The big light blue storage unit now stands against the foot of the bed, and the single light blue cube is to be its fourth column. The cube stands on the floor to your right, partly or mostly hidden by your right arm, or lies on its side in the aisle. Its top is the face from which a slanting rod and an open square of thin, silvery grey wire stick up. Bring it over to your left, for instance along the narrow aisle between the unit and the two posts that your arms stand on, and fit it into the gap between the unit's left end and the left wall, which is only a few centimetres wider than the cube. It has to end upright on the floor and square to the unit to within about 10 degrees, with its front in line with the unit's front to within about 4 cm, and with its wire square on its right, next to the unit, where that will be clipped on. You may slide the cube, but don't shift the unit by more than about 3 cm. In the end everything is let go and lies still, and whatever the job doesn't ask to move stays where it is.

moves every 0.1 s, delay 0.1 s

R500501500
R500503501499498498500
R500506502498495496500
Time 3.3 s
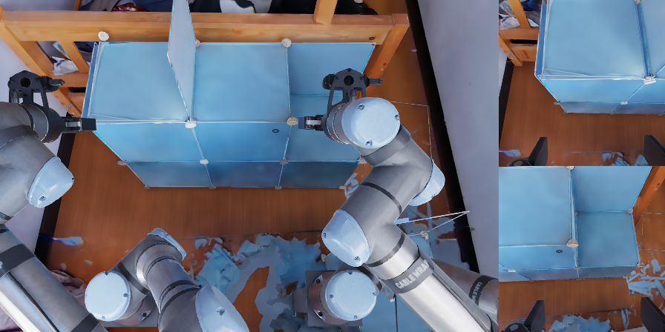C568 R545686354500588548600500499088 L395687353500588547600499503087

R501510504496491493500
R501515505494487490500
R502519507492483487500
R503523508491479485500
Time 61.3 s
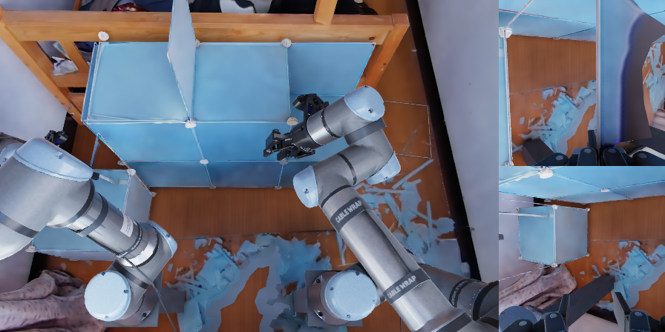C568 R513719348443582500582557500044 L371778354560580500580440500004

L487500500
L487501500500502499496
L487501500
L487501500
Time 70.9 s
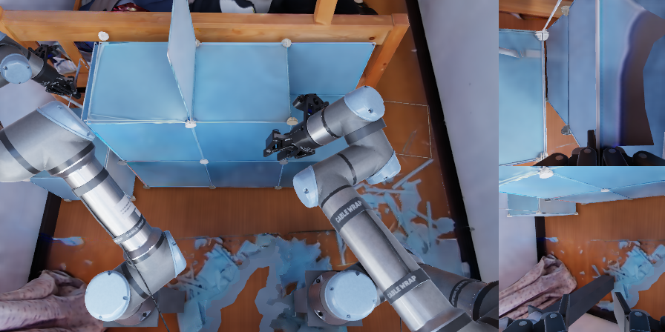C568 R513719348443582500582557500044 L341777433539592500592461502004

L500502522
L500502522
L499502522
L499501521
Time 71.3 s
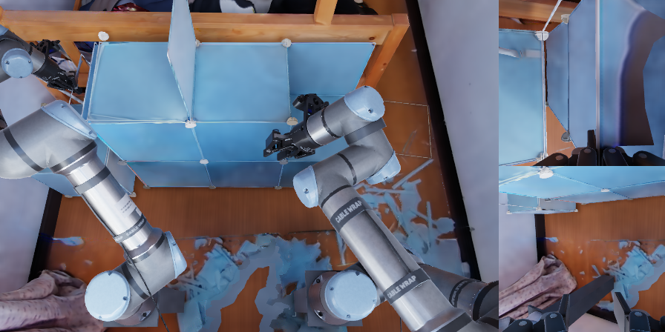C568 R513719348443582500582557500044 L341777439539592500592461502004

L499501520
L500501518
L500502516
L500502515
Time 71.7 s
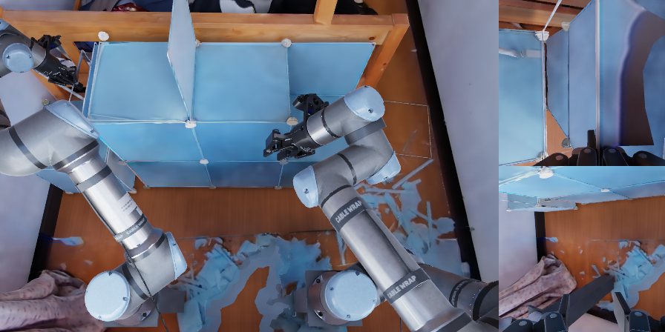C568 R513719348443582500582557500044 L341777443539592500592461502004

L500502513
L500502512
L500502509
L501503507
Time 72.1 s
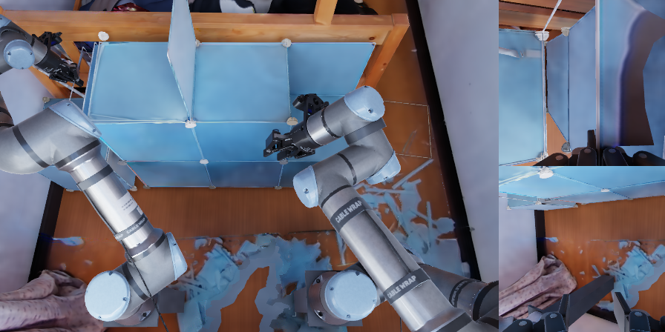C568 R513719348443582500582557500044 L341777447539592500592461502004

L502503506
L504504505
L504504504
L504504504
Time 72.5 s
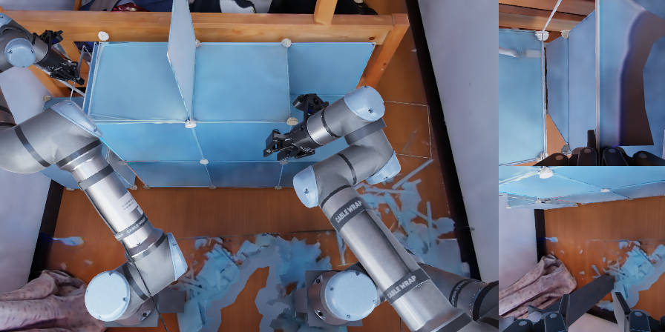C568 R513719348443582500582557500044 L342777448539592500592461502004

L504504504
L504504504
L504504503
L503504503
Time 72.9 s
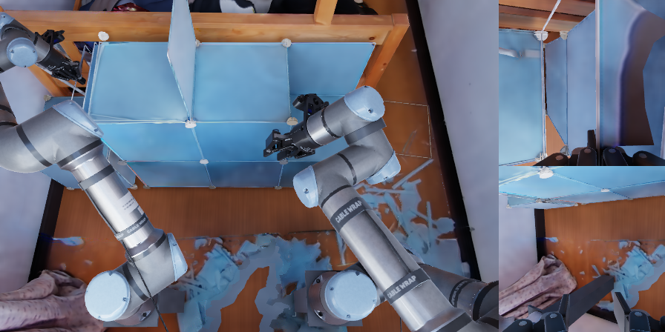C568 R513719348443582500582557500044 L343777449539592500592461502004

L503504503
L503504503
L503504503
L503504503
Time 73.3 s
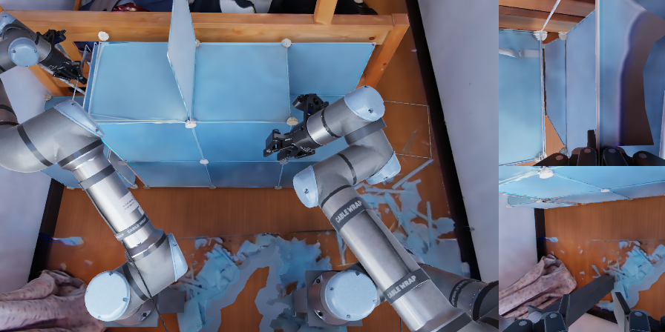C568 R513719348443582500582557500044 L344778450539592500592461502004

L503504503
L503504503500499500496
L503504503
L502504503
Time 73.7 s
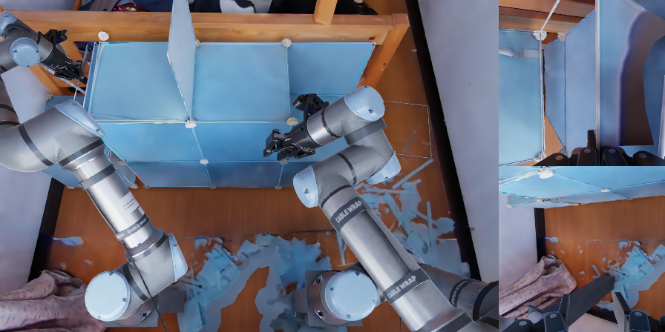C568 R513719348443582500582557500044 L344778450539592500592461502004

L502503502
L501503501
L501503500
L501503500
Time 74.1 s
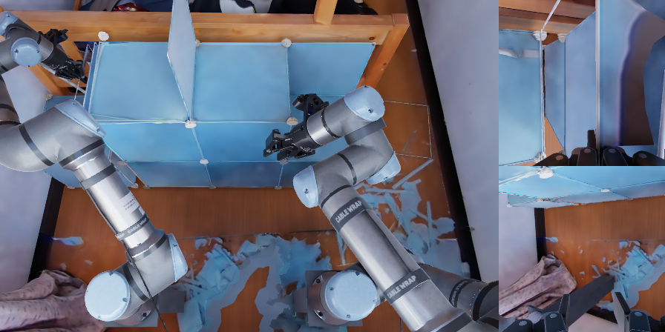C568 R513719348443582500582557500044 L345778451539592501592461503004

L501503500
L500503500
L500502499
L499502499
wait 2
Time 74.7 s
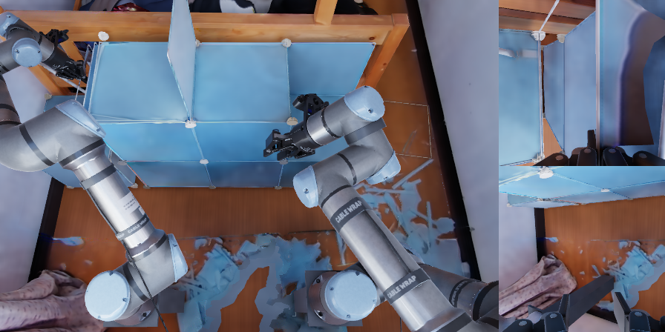C568 R513719348443582500582557500044 L345779451539592501592461503004

hold
hold
hold
L499499499500500500514
L499499499500500500512
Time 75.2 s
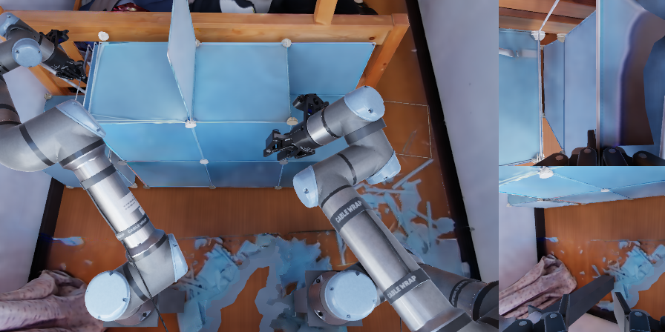C568 R513719348443582500582557500044 L345779451539592501592461503004

L499499499500500500512
L499499499500500500512
hold
hold
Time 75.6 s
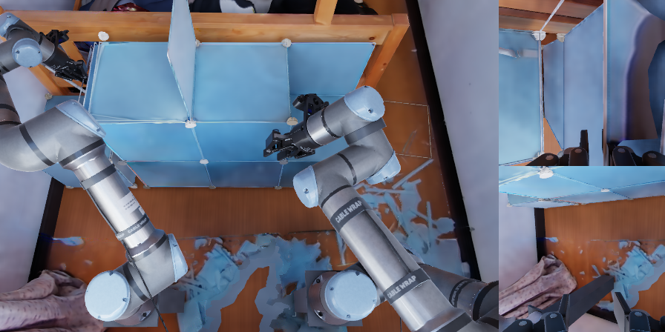C568 R513719348443582500582557500044 L345779451539592501592461503016

hold
hold
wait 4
L491478500
L482457500
